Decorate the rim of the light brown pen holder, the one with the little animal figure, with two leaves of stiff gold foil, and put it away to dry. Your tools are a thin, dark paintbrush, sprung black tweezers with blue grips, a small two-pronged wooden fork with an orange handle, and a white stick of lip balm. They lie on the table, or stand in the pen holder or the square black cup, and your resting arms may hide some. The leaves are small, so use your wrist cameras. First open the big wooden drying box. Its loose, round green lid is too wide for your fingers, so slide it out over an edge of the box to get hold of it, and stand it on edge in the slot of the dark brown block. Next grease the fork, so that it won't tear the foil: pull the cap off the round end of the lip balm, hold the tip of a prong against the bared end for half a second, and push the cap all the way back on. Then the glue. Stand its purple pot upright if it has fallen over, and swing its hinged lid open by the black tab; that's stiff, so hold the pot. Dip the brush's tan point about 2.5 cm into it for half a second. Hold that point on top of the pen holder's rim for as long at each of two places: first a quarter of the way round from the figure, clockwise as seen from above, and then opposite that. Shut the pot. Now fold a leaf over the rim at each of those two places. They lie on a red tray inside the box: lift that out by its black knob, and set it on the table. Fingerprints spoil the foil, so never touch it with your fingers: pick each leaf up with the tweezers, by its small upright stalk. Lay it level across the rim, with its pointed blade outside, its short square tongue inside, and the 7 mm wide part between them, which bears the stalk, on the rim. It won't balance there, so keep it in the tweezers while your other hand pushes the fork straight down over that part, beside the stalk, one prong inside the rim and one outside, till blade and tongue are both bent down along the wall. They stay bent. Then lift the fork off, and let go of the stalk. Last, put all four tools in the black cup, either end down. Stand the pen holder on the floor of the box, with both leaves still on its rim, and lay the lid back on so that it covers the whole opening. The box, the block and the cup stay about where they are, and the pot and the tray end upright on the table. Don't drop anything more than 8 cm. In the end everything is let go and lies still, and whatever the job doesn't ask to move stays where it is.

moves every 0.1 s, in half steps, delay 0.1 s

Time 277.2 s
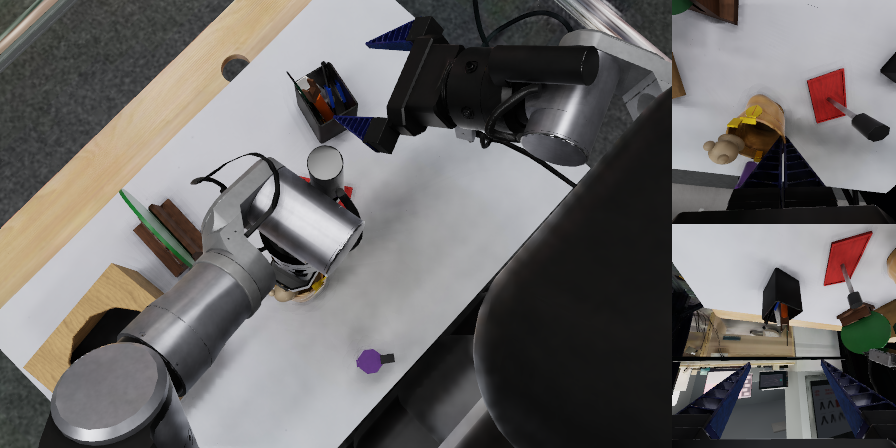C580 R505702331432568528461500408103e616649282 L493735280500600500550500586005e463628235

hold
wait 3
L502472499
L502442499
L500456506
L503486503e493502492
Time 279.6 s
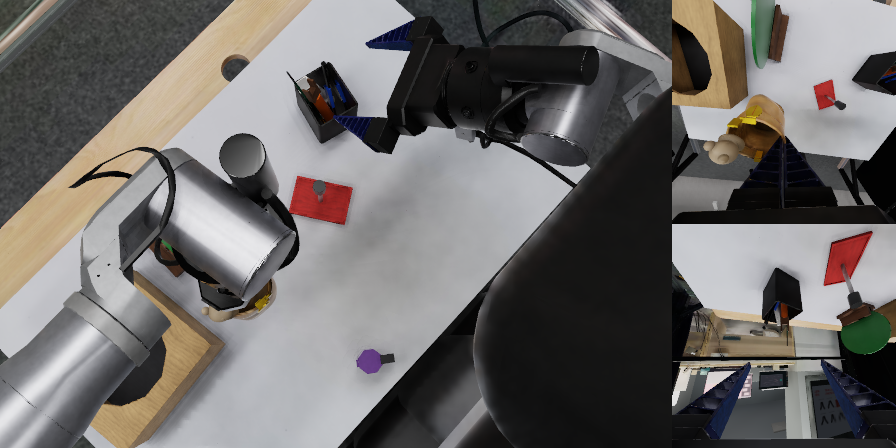C580 R505702331432568528461500408103e616649282 L476700271500600500553500585005e444608220

L433500466500502500496
L431500467e484500445
L431500467e487502445
L430500466
L430500466500500500496
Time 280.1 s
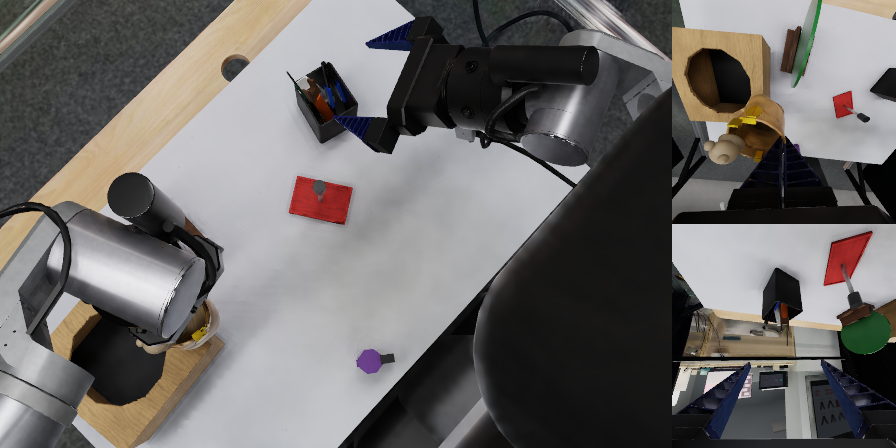C580 R505702331432568528461500408103e616649282 L460700263500600500555500584005e439607207

L430500468
L429502467
L429502467501500502496
L433512469
L438520472
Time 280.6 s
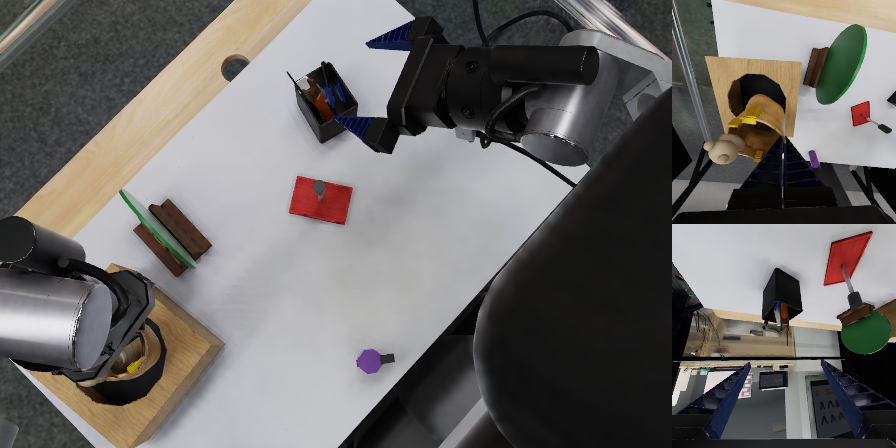C580 R505702331432568528461500408103e616649282 L441700253500600500556500583005e437603196

L466514482
L488504495e502510493
Le502510499
hold
hold
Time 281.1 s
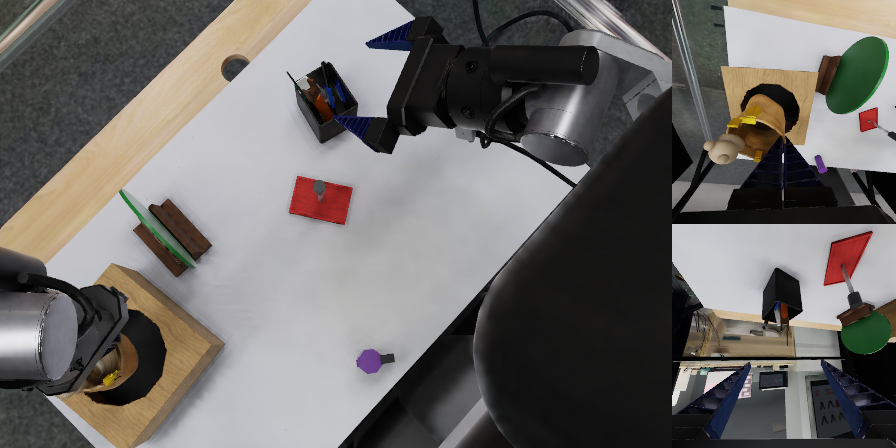C580 R505702331432568528461500408103e616649282 L435703251500600500555500583005e437605194

hold
L499514498
L500530500
L502548499
L500558500
L500564497
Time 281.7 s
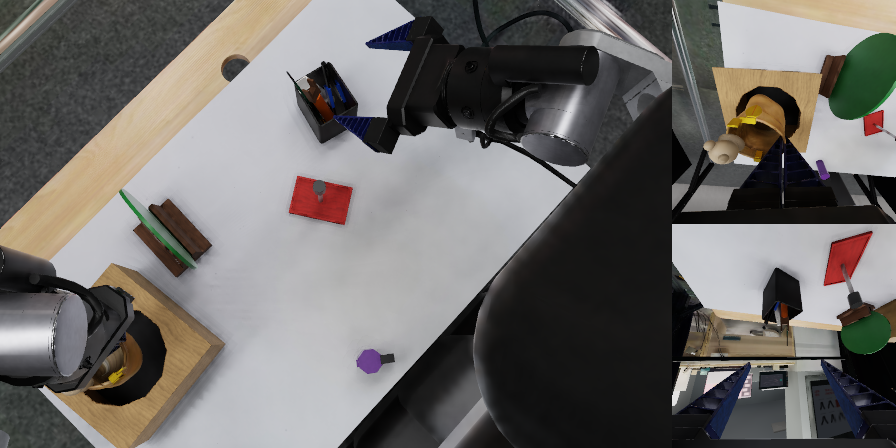C580 R505702331432568528461500408103e616649282 L435710251500600500556500583005e438608195

L500562497
L499560496
L499554498
L499538498
L499530498
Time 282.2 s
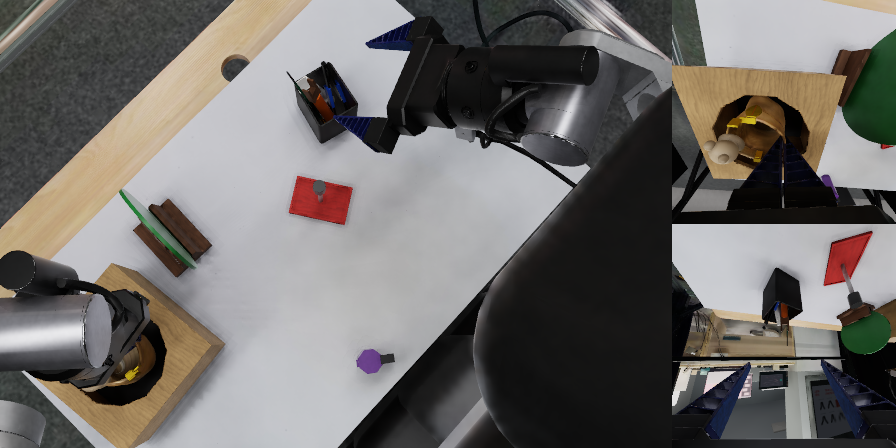C580 R505702331432568528461500408103e616649282 L435724251500600500556500583005e441617199

L499528498
L500526497
L499520498
L497516500e510518502
L500514500e508518501
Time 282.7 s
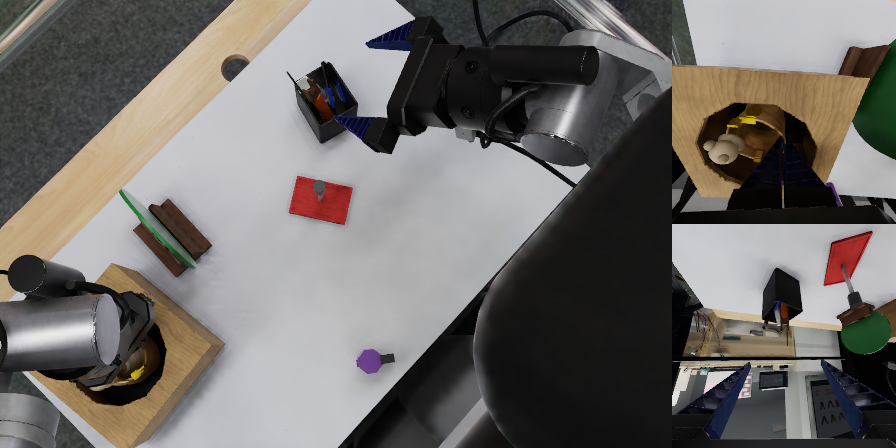C580 R505702331432568528461500408103e616649282 L435730251500600500556500583005e443621201

L502508499
L500508500
L497510500
L498510501
L500508500
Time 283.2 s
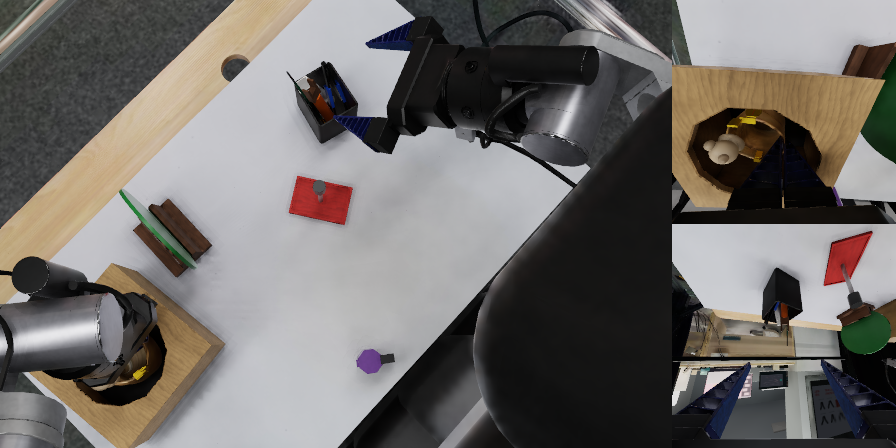C580 R505702331432568528461500408103e616649282 L435733250500600500556500583005e444623201

L501506502
hold
hold
hold
L499500498500502500514
L500500500500502500509
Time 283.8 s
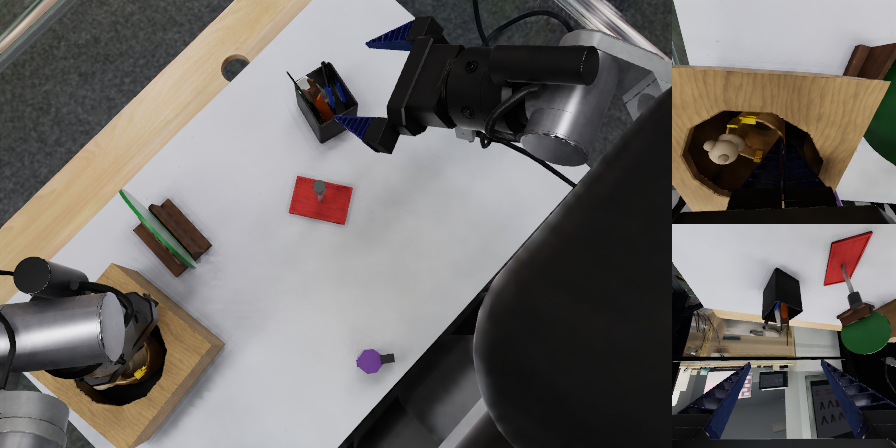C580 R505702331432568528461500408103e616649282 L435734251500600500556500583006e445624201

L500500500500500500505
hold
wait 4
L500478500
L500456500
L498444501
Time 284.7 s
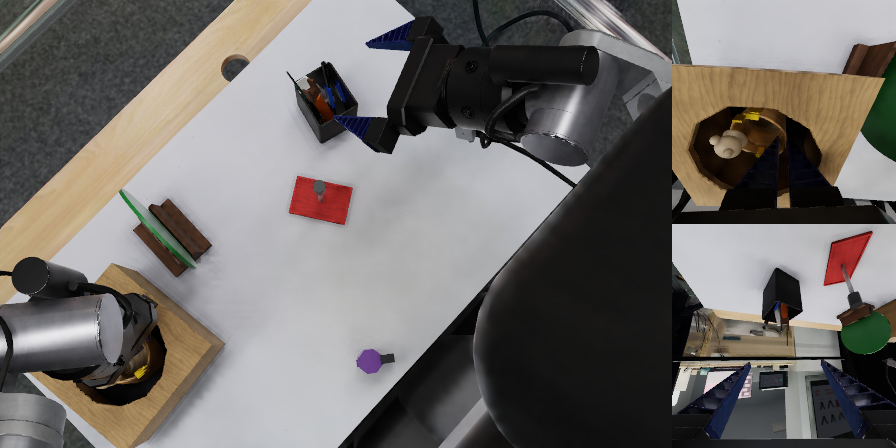C580 R505702331432568528461500408103e616649282 L435732250500600500556500583014e444623201

L501446504
L500446503
L501446502
L530452543501502502521
L559460586504502505521
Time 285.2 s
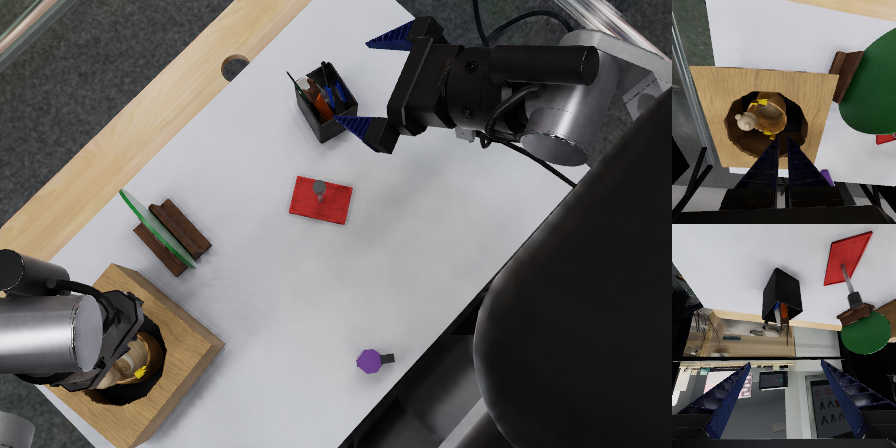C580 R505702331432568528461500408103e616649282 L435717251499600500555501583018e440615197

L559470586523512520512e505512512
L537478558537520537500e502514463
L544486541540522540500
L547484544538522541500
L545486540535520543500
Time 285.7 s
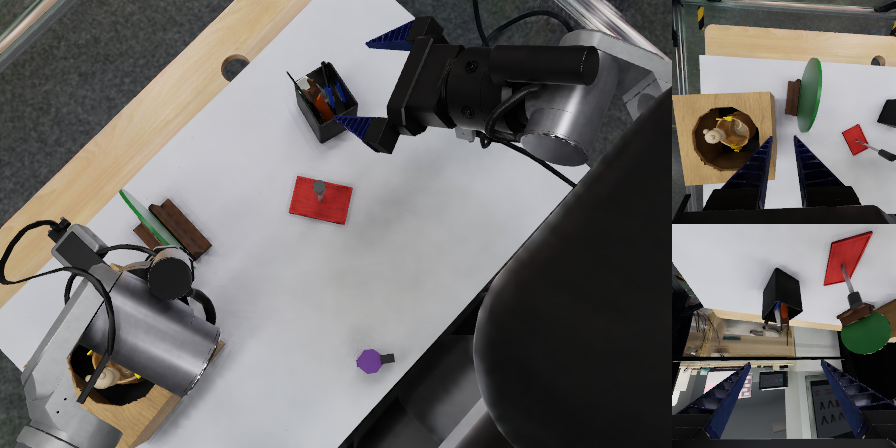C580 R505702331432568528461500408103e616649282 L444711269476594524563497577033e441617197

L545488540534520545500
L534498518517512522500
L516504497
hold
Le505508496
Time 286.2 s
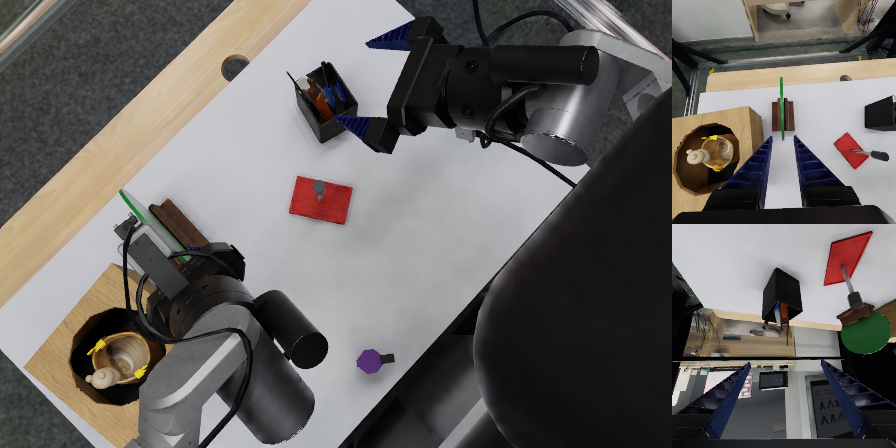C580 R505702331432568528461500408103e616649282 L451708276457577547573500568033e446627196

Le505508496
hold
hold
hold
L495508504
L489518509500498500500
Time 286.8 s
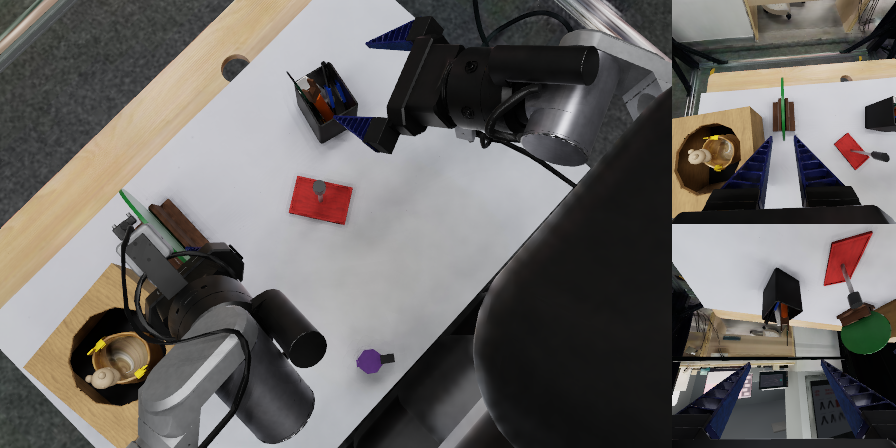C580 R505702331432568528461500408103e616649282 L451708276456577547573500568033e446628195

L483528514
L479532518
L476534518
L476534518
L486520512
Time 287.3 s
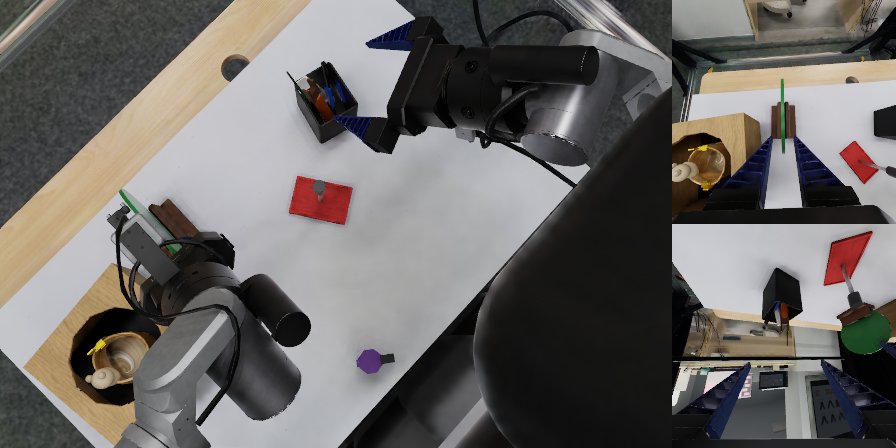C580 R505702331432568528461500408103e616649282 L447715281456577547572499569033e448630198

L493506504
L498500501498500501467
L498500501498500501467
L497500500500500500480
hold
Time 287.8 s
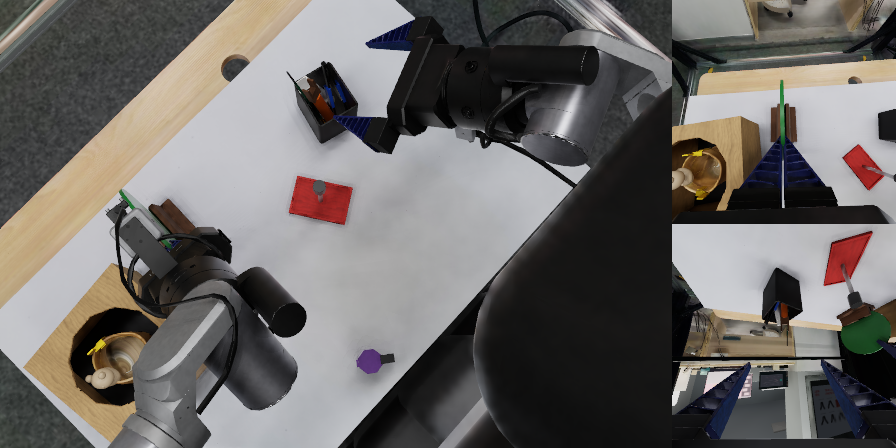C580 R505702331432568528461500408103e616649282 L446717282456577546572500569005e449631199

hold
hold
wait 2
L499476498
L499452498
L498436504e487482488
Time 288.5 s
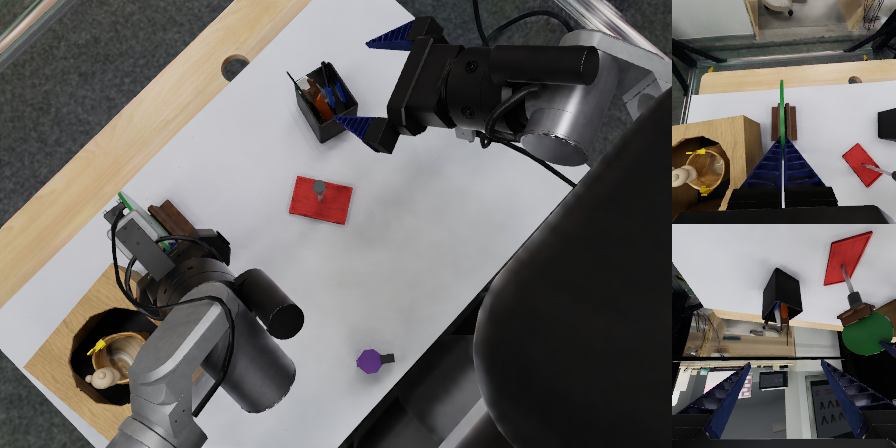C580 R505702331432568528461500408103e616649282 L446714281456577546572500569005e448630199

L500434506e489484488
L503462503
L501486504
L501496502
hold
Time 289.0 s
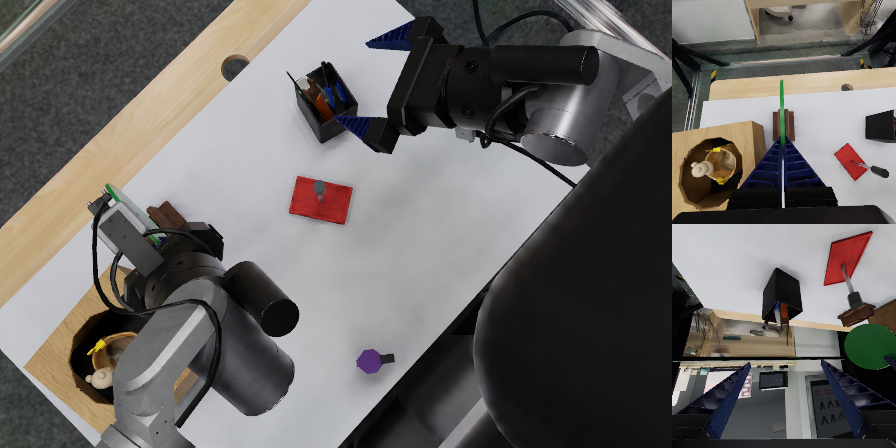C580 R505702331432568528461500408103e616649282 L445705281456577546572500569005e446627197

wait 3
L499462496518484493496
L499428487534466484496
L503444455540462479496
L508470427541464477496
L511496406537466476496
L510500409539468474496e546494370
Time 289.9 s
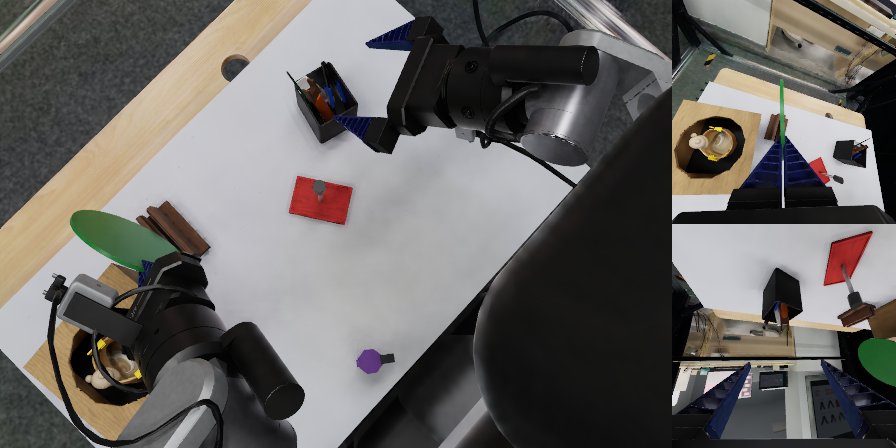C580 R505702331432568528461500408103e616649282 L444693271452567556546466582005e448625177

L508506406537468473496e554484373
L506506404539466471496
L508506403539470471496
L508508403537472470496
L504512401537472470496
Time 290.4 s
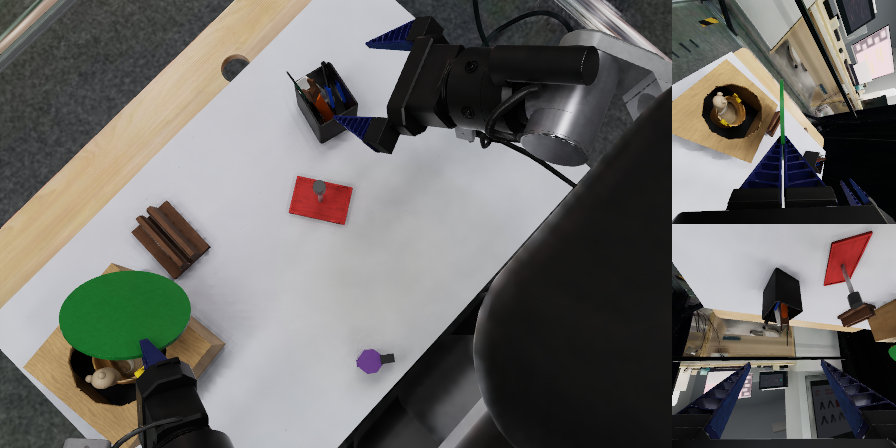C580 R505702331432568528461500408103e616649282 L446692248449556566509428569005e461618148

L504516401537472470496
L504542417536474468496e574500451
L501560438536476468496e574532470
L499550459520484480496
L499526480503494495496
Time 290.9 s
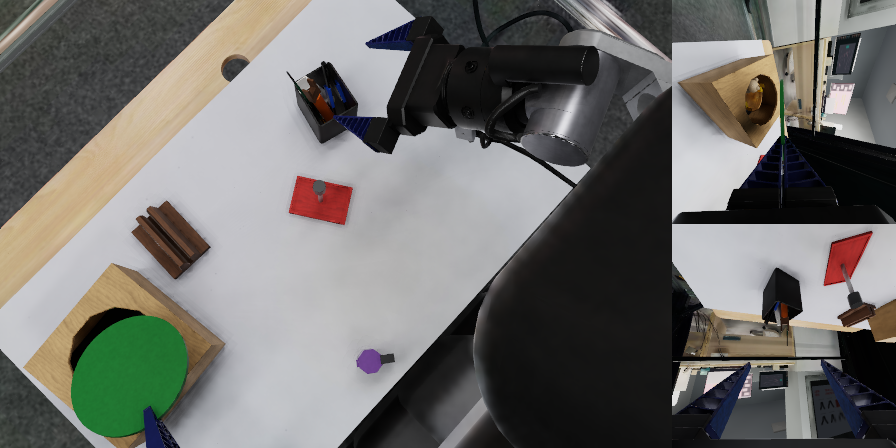C580 R505702331432568528461500408103e616649282 L446698231448546572475411538005e475615135

L502506496
hold
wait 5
L500514500
L500524500
L500524500
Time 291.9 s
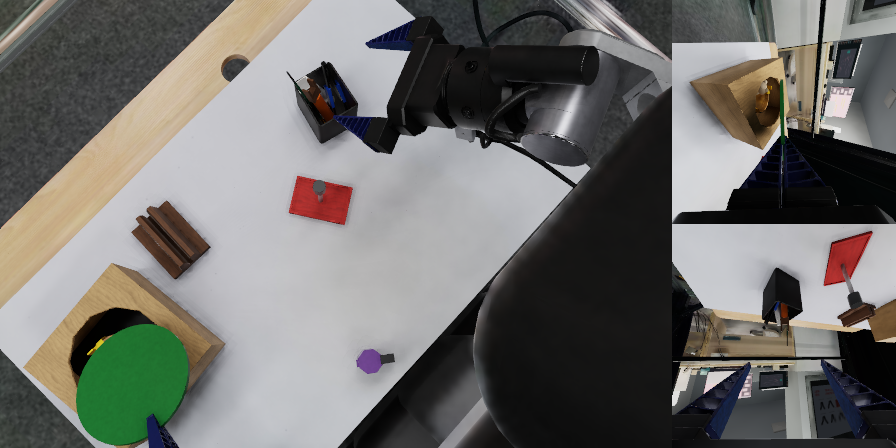C580 R505702331432568528461500408103e616649282 L446701229447546571473411537005e478617135

L498520501
L498516501
L498512501
L500512500
L501510502
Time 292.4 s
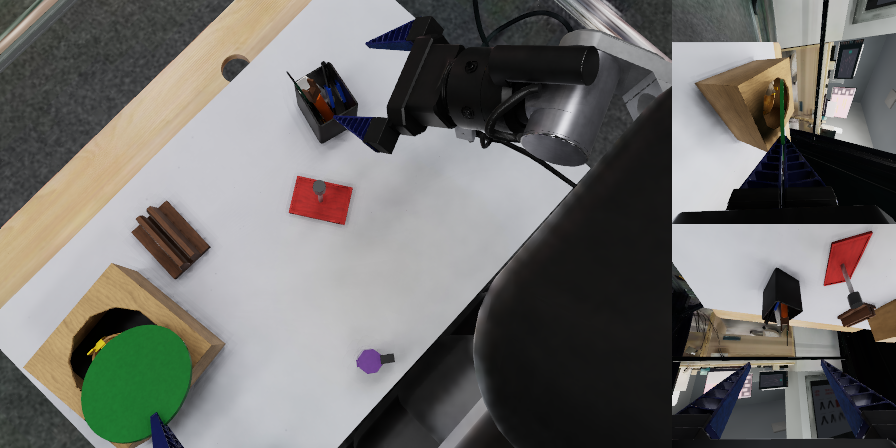C580 R505702331432568528461500408103e616649282 L446706229447546571473411537005e479621137

L501510502
L500510503
L498510501
L500506500
L503504500
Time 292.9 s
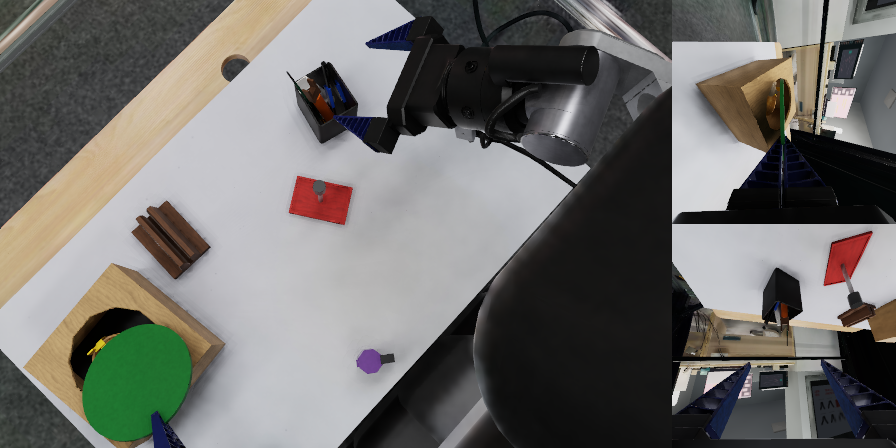C580 R505702331432568528461500408103e616649282 L446708229447545571473411537005e479623137

L503504500500500500540
L503504500502500499540
L503502500500500500540
L500500500500500500540
L500500500500500500540
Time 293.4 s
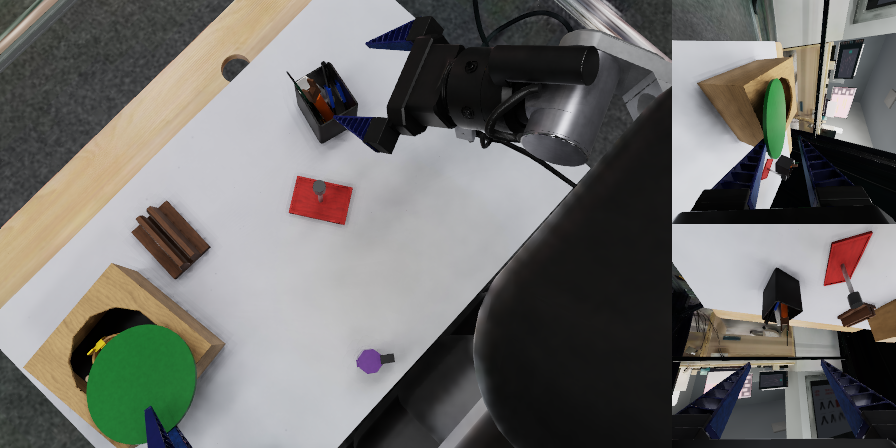C580 R505702331432568528461500408103e616649282 L446708229447545571473411536055e479623137

L500500500500500500540
L500500500500500500525
L500500500500500500511
hold
hold
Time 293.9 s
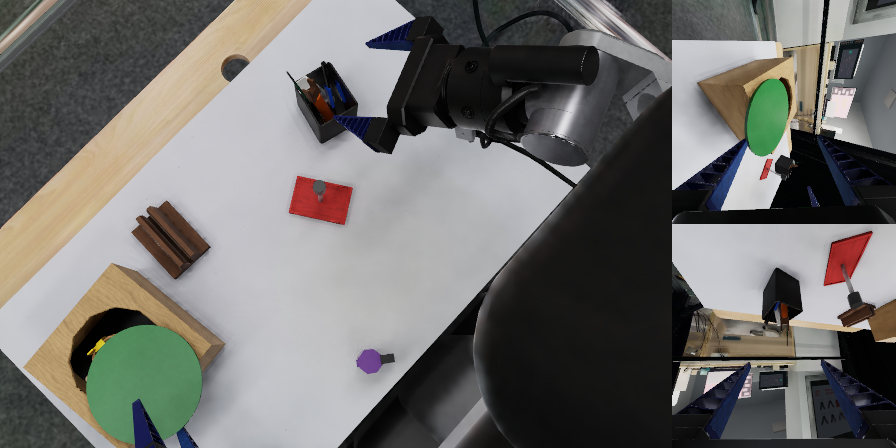C580 R505702331432568528461500408103e616649282 L446708229447545571473411536102e479623137

hold
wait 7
L514518485497512497500
L526538469493522495500
L528550457490526498500
L530548461490526498500
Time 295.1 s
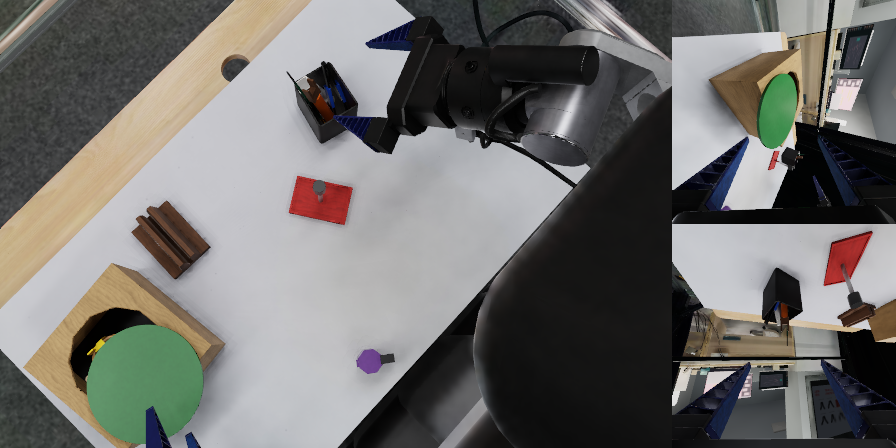C580 R505702331432568528461500408103e616649282 L450713226455548576475412541103e476622139

L527548458490524498500
L528546459492524497500
L523548469493524498500
L519548476490520501500e422526600
L508530485491514502500e454518566
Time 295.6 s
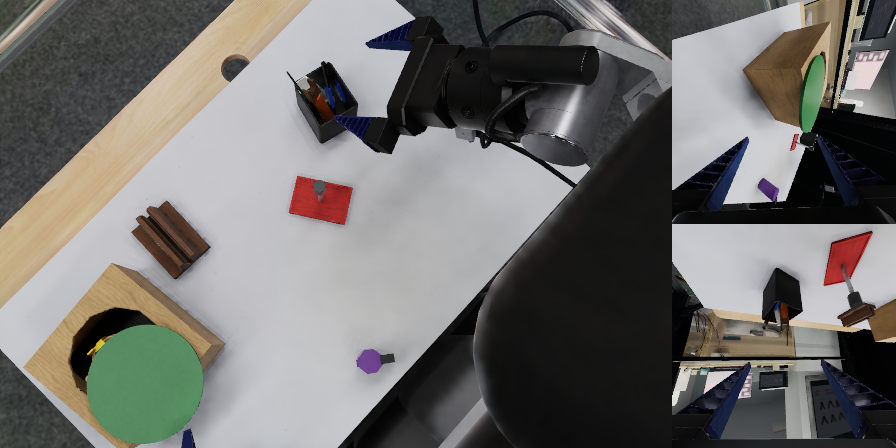C580 R505702331432568528461500408103e616649282 L458724217470554579481416550103e461622150

L502510493497508503500
hold
hold
hold
hold
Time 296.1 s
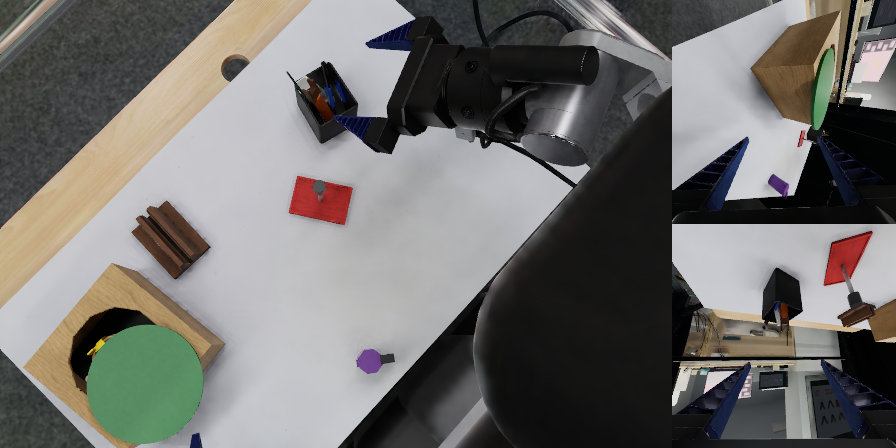C580 R505702331432568528461500408103e616649282 L458727216473555579484417553103e456625157

hold
L496504501498502501500
L494510502498502504500
L494512502498502504500
L496508501e515502481
L494506500498502504500e517500477
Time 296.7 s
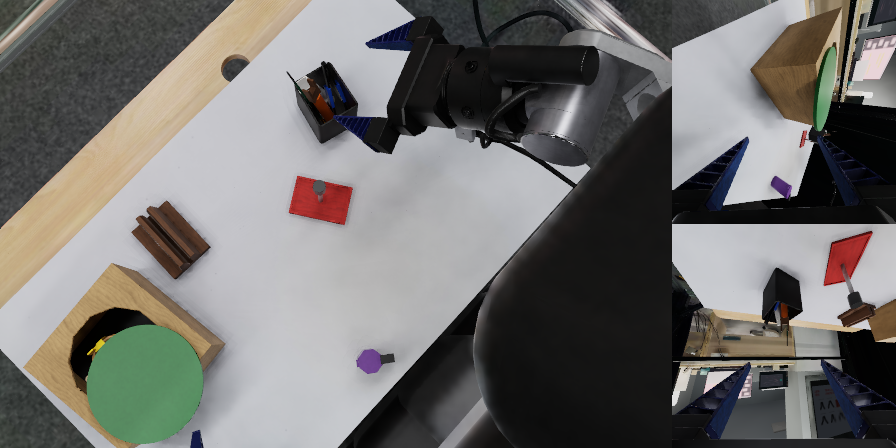C580 R505702331432568528461500408103e616649282 L458728216473555579487417554103e456626158

L489508496497502505500
L492510499498504504500
L496508501
L494504505
L492502507e505500493
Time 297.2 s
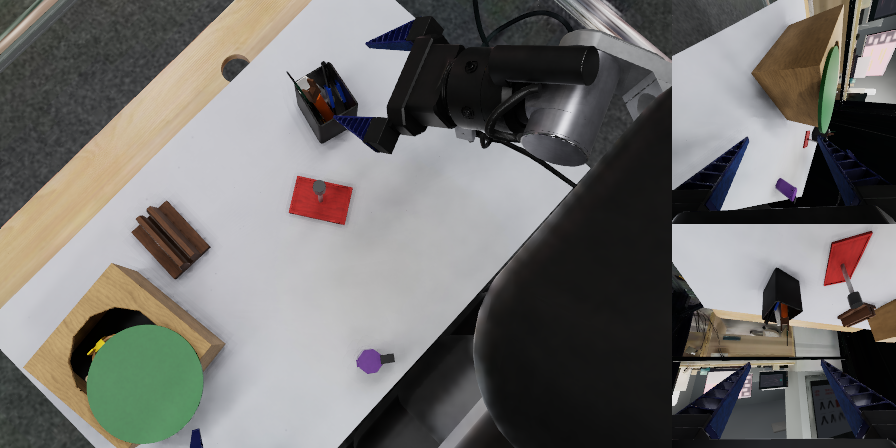C580 R505702331432568528461500408103e616649282 L457730216474555579490417555103e459626156

L491502508e505498493
L490502501
L490500501
L490500506
L489500509e503498495
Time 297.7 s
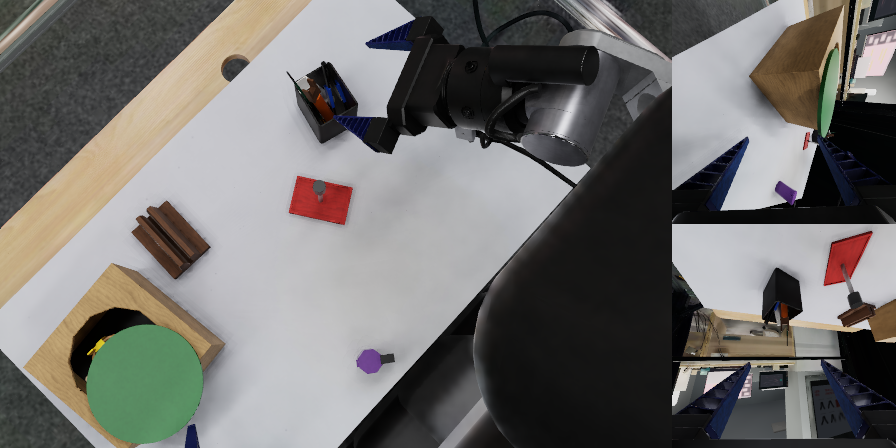C580 R505702331432568528461500408103e616649282 L456730218474555579490417555103e459626156

L492498507e506498489
L491498502
L491500505
L491500511e500500500
L494500508e505500493
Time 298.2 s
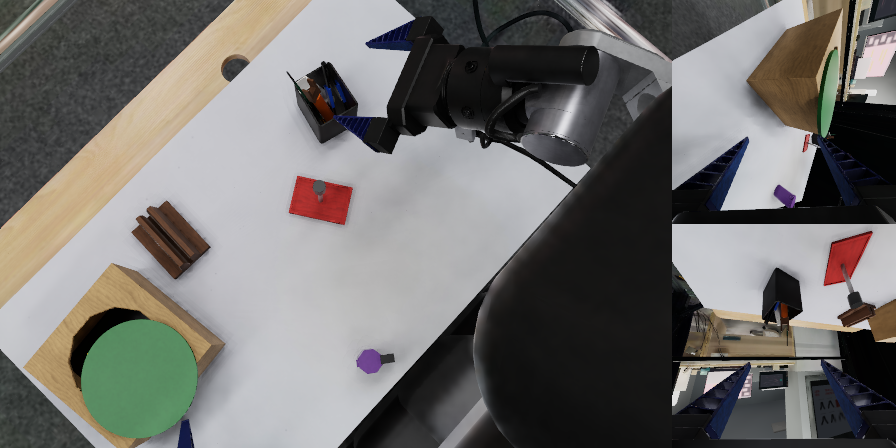C580 R505702331432568528461500408103e616649282 L453730219473556579490417555103e457626158

L493500504
L490500504
L489498509e498498501
L494500508e503500495
L493500504
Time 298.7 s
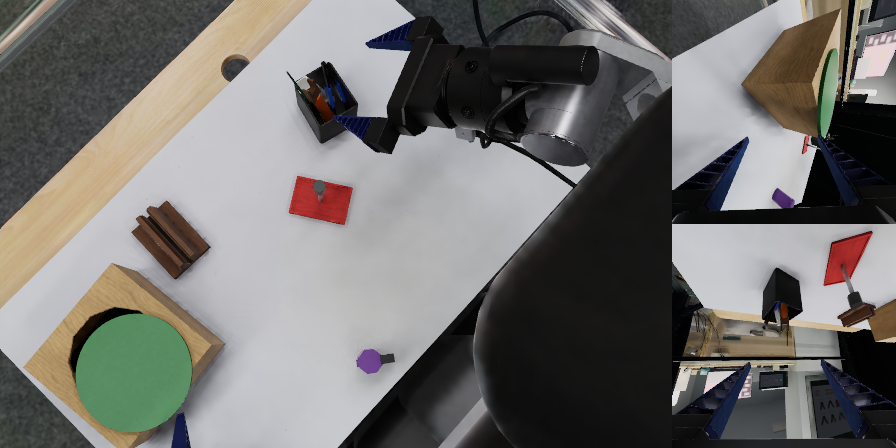C580 R505702331432568528461500408103e616649282 L452730221473555579491417555103e456626159

L491500505
L489500509e500500500
L494500508e503500495
L493500504
L490500504
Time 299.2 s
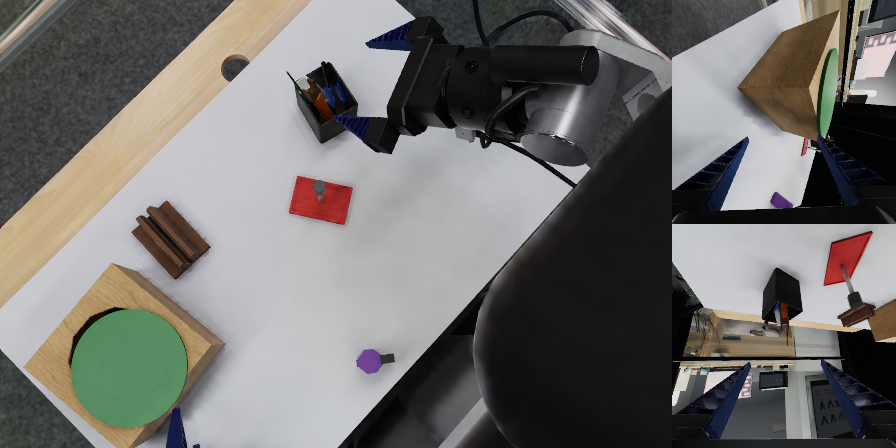C580 R505702331432568528461500408103e616649282 L450730223473555579491417555103e455626161

L489498509e498498501
L494500508e502500496
L493500504
L490502504
L489500509
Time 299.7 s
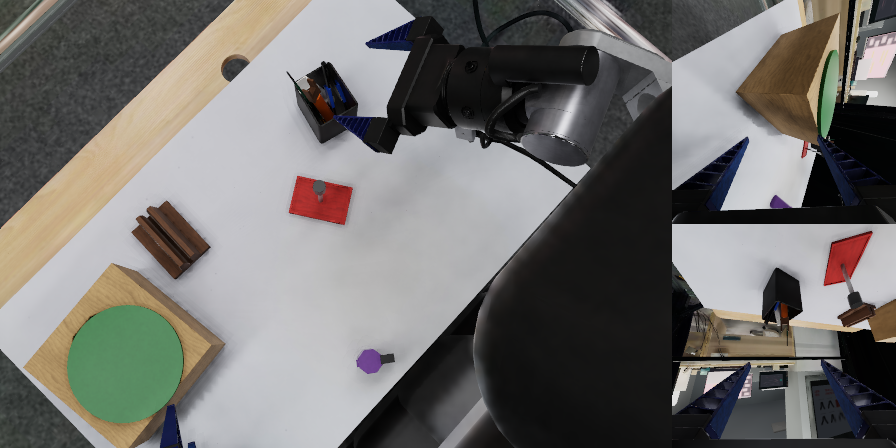C580 R505702331432568528461500408103e616649282 L449730224473556578491418556103e454626162

L492498507
L491500505e503498492
L490500506e503498495
L486500505
L490500504
